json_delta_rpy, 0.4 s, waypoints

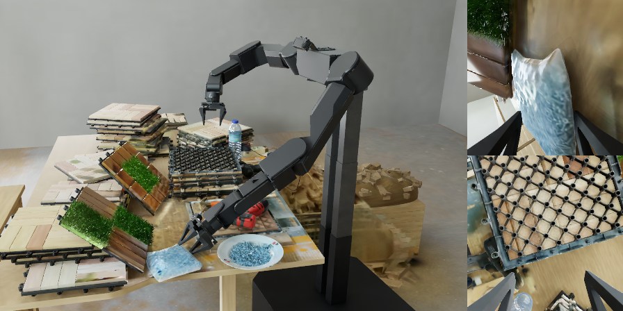R 342 -378 249, 19 37 -91, 88 -47 0, 72. L 648 295 34, 81 6 -58, -58 -3 -82, 52. Camera 984 1687 878, -32 -88 -34, -94 34 0

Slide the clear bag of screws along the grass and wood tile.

{"left": {"position": {"x": 1.8, "y": -2.1, "z": 2.9}, "rotation": {"roll": -0.9, "pitch": 0.3, "yaw": 0.6}, "grip": 0.37}}
